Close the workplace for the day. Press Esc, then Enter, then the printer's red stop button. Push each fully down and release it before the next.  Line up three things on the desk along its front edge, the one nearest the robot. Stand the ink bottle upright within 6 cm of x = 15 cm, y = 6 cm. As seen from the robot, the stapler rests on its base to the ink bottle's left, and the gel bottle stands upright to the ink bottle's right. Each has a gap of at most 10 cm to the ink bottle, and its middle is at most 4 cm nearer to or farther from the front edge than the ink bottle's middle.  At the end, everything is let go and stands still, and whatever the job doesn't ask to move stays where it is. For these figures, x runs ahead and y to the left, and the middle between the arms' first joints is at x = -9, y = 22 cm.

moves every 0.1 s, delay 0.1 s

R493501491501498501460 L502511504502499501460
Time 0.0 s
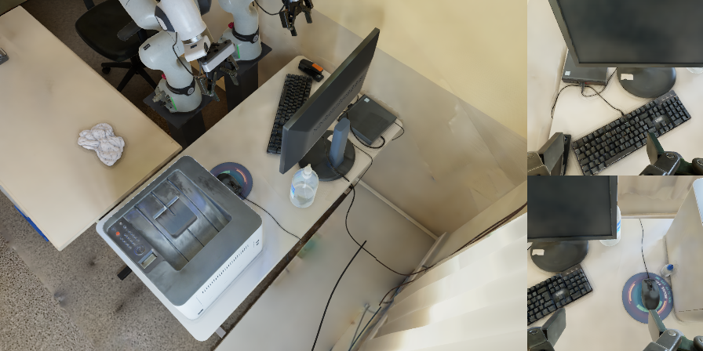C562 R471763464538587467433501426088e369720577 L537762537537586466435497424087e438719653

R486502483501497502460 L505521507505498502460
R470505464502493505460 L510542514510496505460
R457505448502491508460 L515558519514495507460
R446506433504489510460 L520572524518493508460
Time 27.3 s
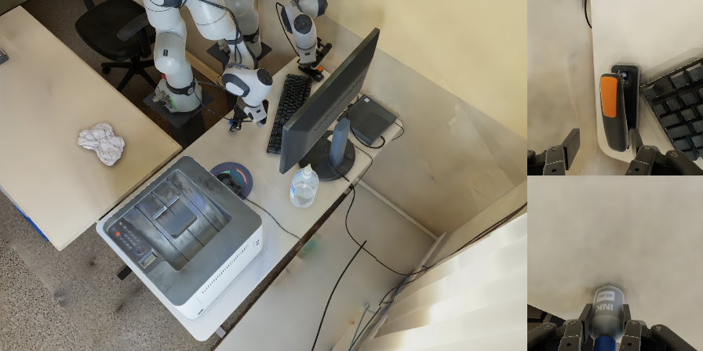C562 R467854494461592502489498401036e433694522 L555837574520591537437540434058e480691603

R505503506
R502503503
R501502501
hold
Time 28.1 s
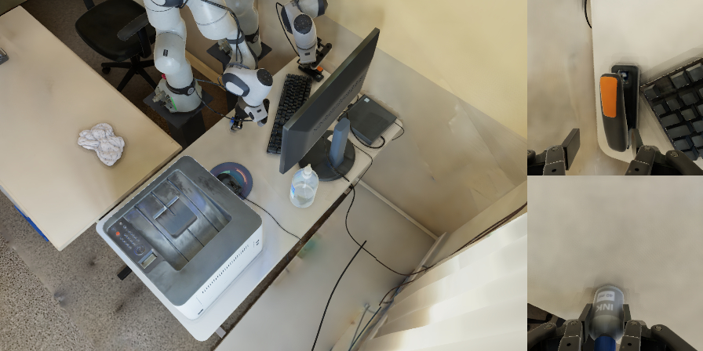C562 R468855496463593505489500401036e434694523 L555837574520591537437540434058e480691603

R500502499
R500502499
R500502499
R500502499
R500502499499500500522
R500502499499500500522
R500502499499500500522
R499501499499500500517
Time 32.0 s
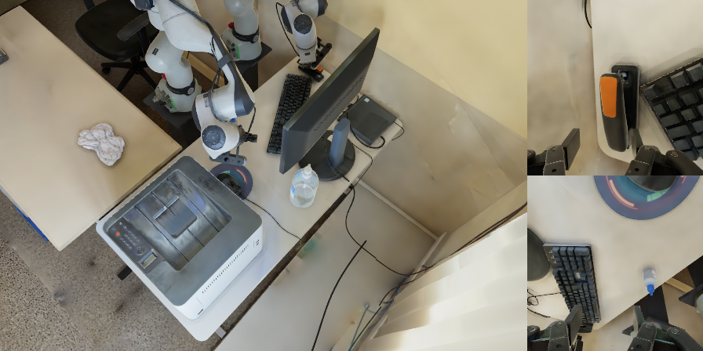C562 R483802447519581555403506525058e428696510 L555837574520591537437540434058e480691603

R550495412508528503500
R556499414507524503500
R562502418507522502500
R569506430507515501500
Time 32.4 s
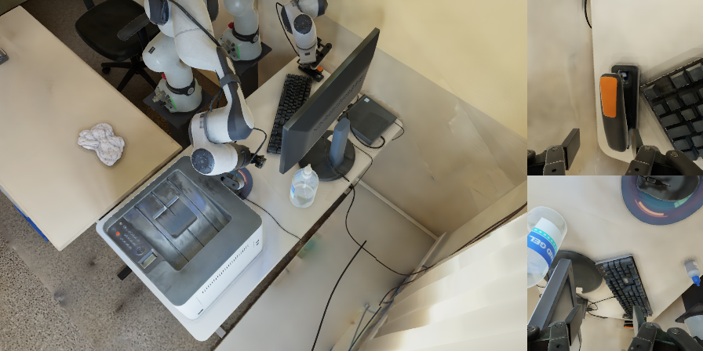C562 R495795423537577551416504555058e441704498 L555837574520591537437540434058e480691603

R574511441506509501500
R572517456505502501500
R569521467504498501500
R559523478504496501500
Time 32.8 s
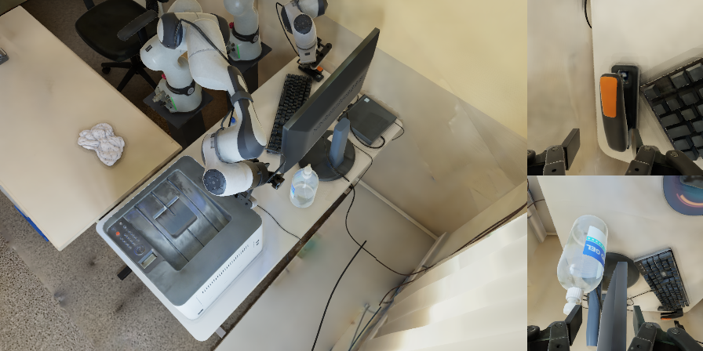C562 R513793406545574550424502565058e448716485 L555837574520591537437540434058e480691603

R551523484503496501500
R536521490503496501500
R524518495502497500500
R517516499502497500500
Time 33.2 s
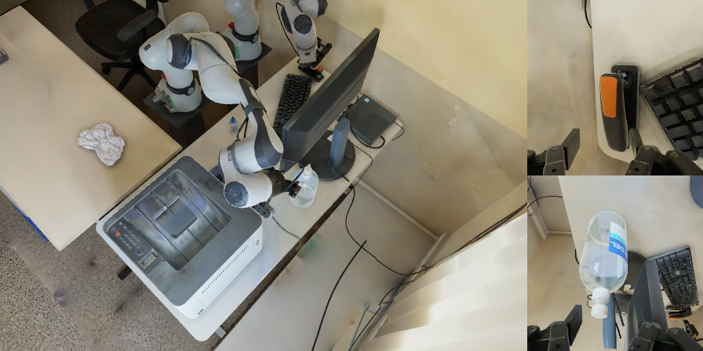C562 R524795401543574551423501564058e452727477 L555837574520591537437540434058e480691603

R514515502502498500500
R514514504503498500500
R514515505503498500500
R513517504503498500500
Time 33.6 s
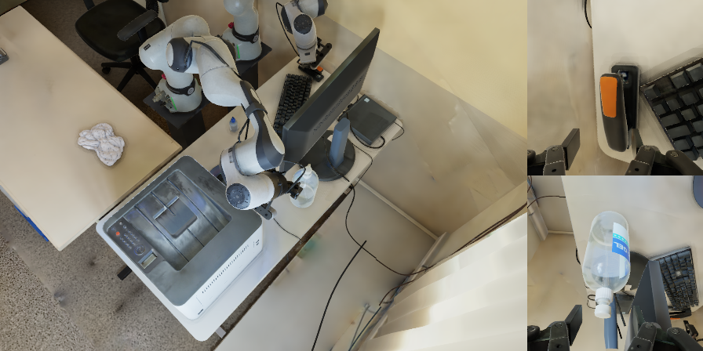C562 R525795400543574552423501563058e452730475 L555837574520591537437540434058e480691603

R509516502
R505511501
R501504500
R498497499
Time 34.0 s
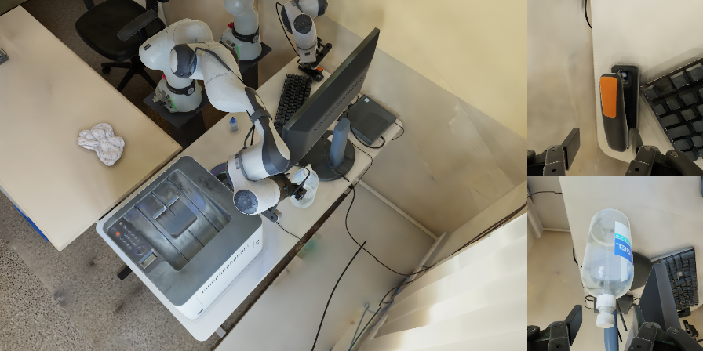C562 R528800401542573554421499562058e454734473 L555837574520591537437540434058e480691603

R497493499
R497493500
R498495501
R500497503
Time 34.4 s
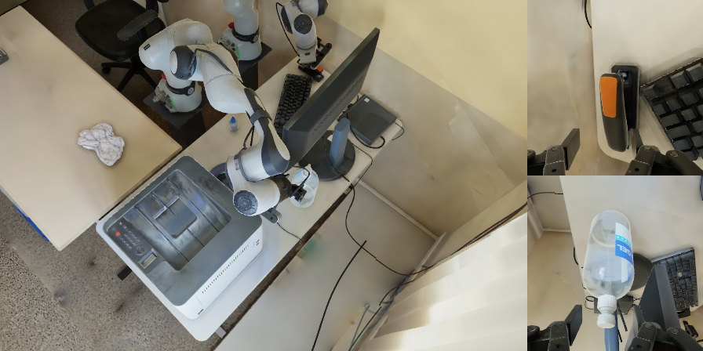C562 R528799400542573554421499562058e454734473 L555837574520591537437540434058e480691603

R500498503
R500498504
R500499503
R500500503
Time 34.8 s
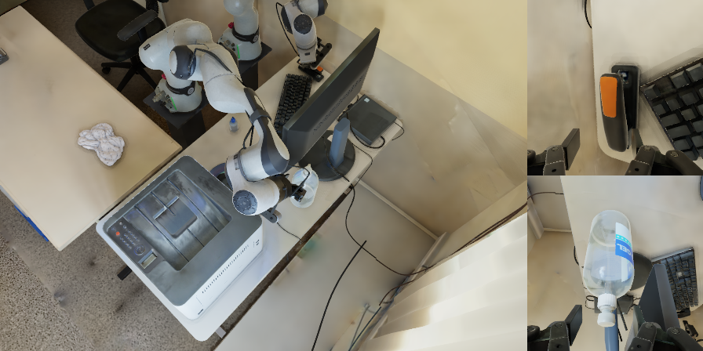C562 R527799400542573554422499562058e454734473 L555837574520591537437540434058e480691603

R500501503
R501501503
R501501503
R501501502
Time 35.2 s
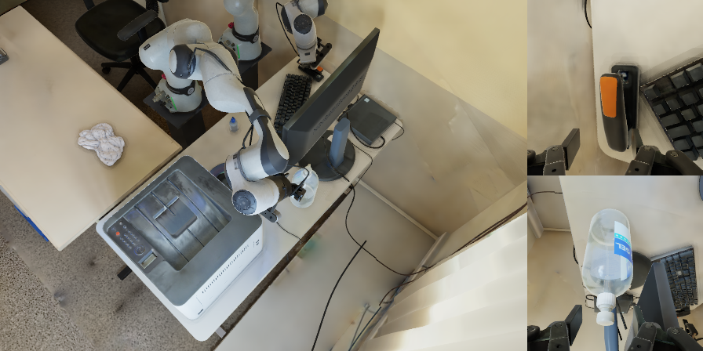C562 R527799401542573554422499562058e454734473 L555837574520591537437540434058e480691603

hold
hold
R500501497
R500501497
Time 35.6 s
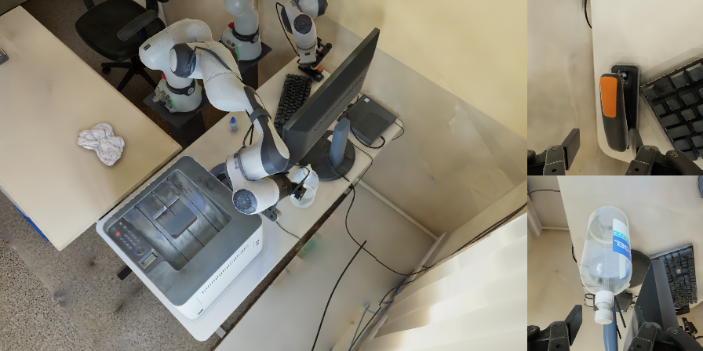C562 R528799402542572555422499562058e454733474 L555837574520591537437540434058e480691603

R500502497
R500501497
R499501498
hold
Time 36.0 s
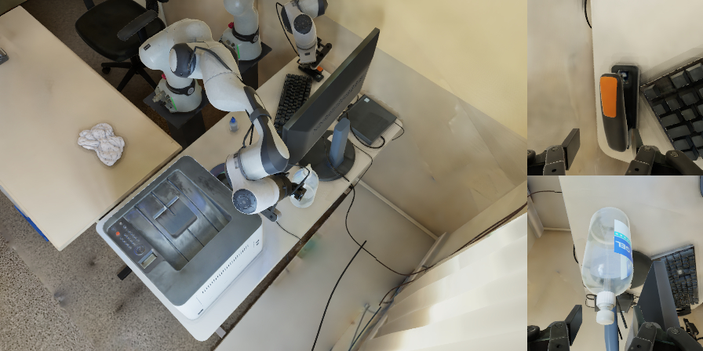C562 R528799402543573554422499563058e454733474 L555837574520591537437540434058e480691603

hold
R508507506499497500500
R516512513499495500500
R524518520499493500500 L503512503
R527524525499491501500 L506523506
R524527526498492501500 L506535507
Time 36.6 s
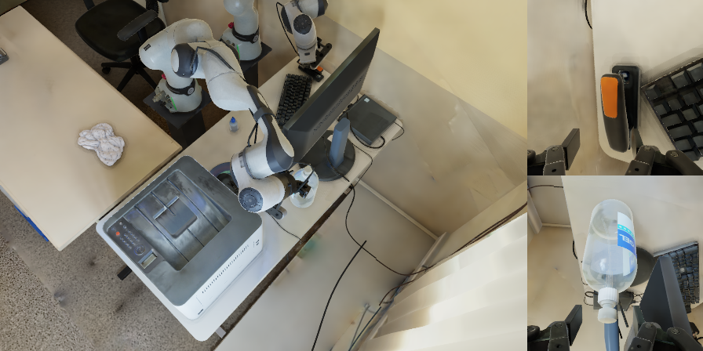C562 R533800405542572556420500560058e455733475 L556837575521590537436542435058e481691603

R519529525498494502500 L504546506498498501500
R513527521498496501500 L501549503498497503500
R509522520499497501500 L499547500498496503500
R502514513 L500534496498496503500
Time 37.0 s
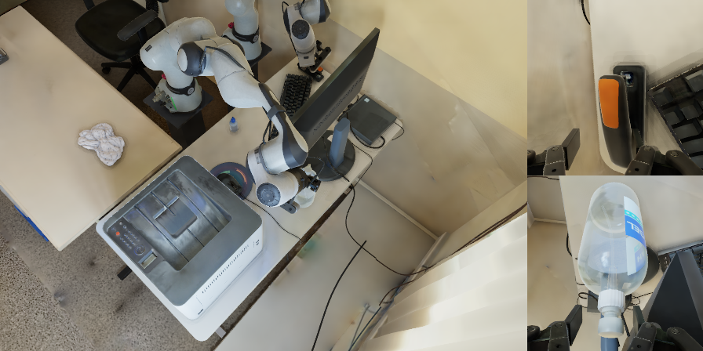C562 R541807413539572557418499557058e460733478 L557846578523590538436543437058e490692600

R498506507 L503522493498497502500
R495500502 L505513493497497501500
R494498500 L506507494497498500500
R494498500 L505505496497497500500
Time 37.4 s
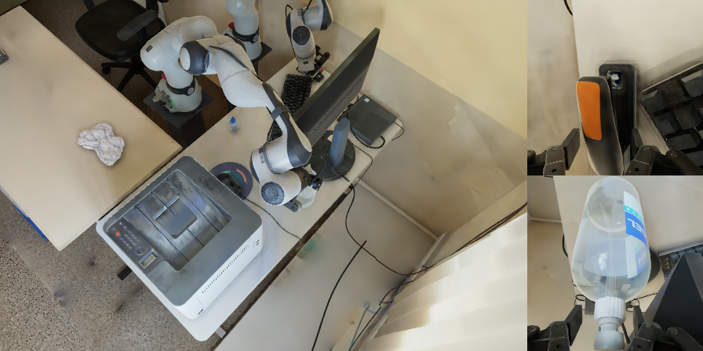C562 R542810416538572558417499556058e461733479 L556852578521590538436542436058e498693597

R494499500 L504505497498497500500
R495500500 L503505497
R497500500 L502506498
L500505498
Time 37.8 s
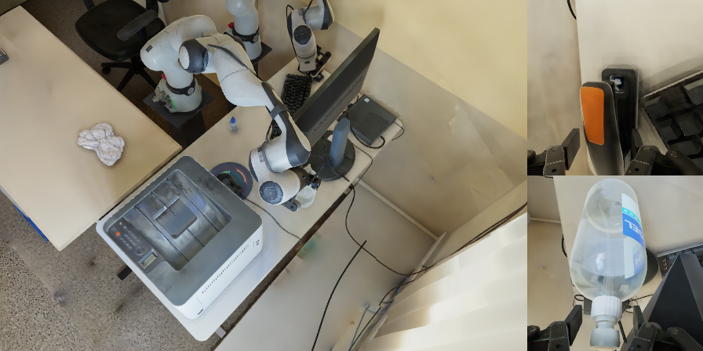C562 R541809416538573557417499555058e461732480 L557852577521590537437542434058e499693597

L500504499
L500502499
hold
hold
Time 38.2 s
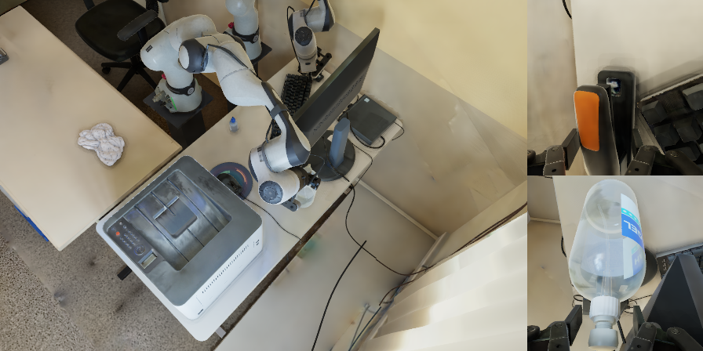C562 R541810416538573557417500555058e461732480 L557854577520591537437541434058e501694597

L500498501
L500498501
L499498501
L499498501
L499498501
L499498501
L499498501
R500500499500500500460 L499498501500501500460
R500500499500500500460 L499498501500501500460
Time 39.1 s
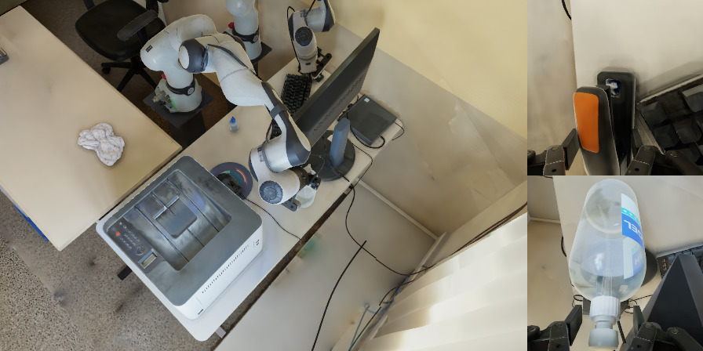C562 R541810416538573557417500555058e461732480 L558854577520591537437541434057e501694596

R500500499500500500460 L499498501500501500460
R500500499500500500460 L499498501500500500460
R500500499500500500468 L499498501500500500464
R500500499500500500468 L499498501500500500464
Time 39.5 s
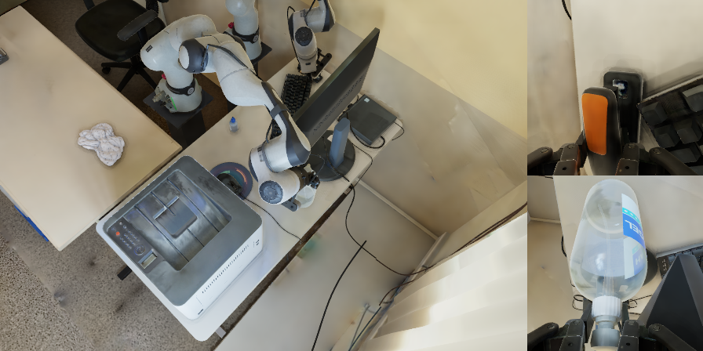C562 R541810416538573557417500555032e461732480 L558854577520591537437541434035e501694596

R500500499500500500468 L499498501500500500464
L499498501
L499498501
L499498501
L499498501
R500493498 L499485500
R500486496 L499472499
R500480495 L499457498
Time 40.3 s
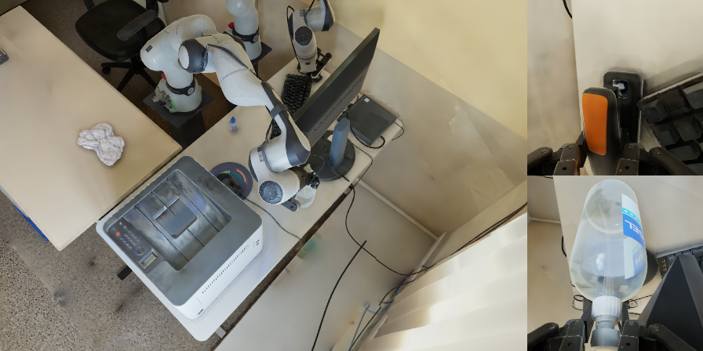C562 R541809415538573557417500555032e460732480 L557853577519591537437540433035e499694597

R501476495 L499446498
R501479499 L497447498
R501484502 L495452498501502498490
R501489504 L494468500
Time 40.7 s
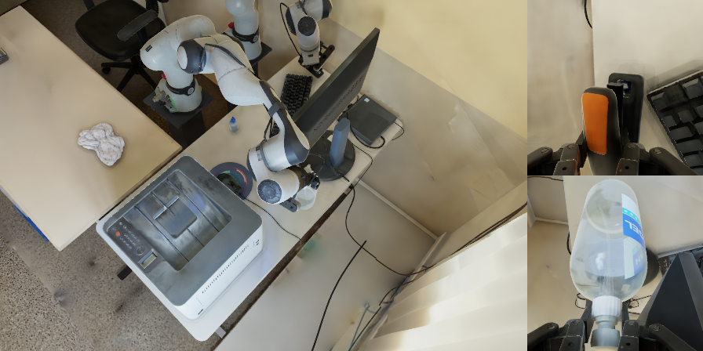C562 R540806413538574556416502555032e460732479 L558841576519591536437540433035e486691601

R502492505503501502490 L494483501
R502493506503501502490 L495494501
R501494504 L495500500501499503490
R501495502 L496501498501499503490
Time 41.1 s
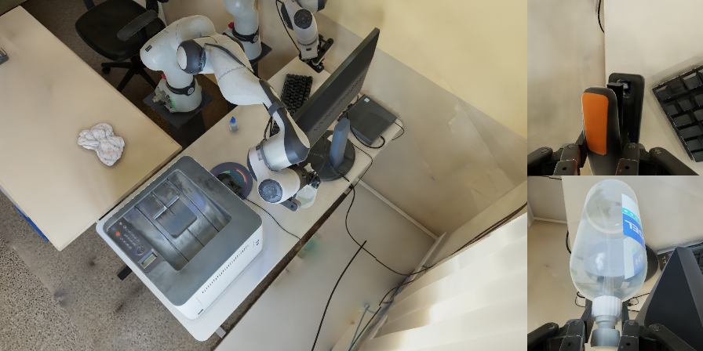C562 R541804414538573557417500555032e459732479 L558834577523591536438541434035e476691605

R500498500 L498501497
L500500497
L502500497
L503500497
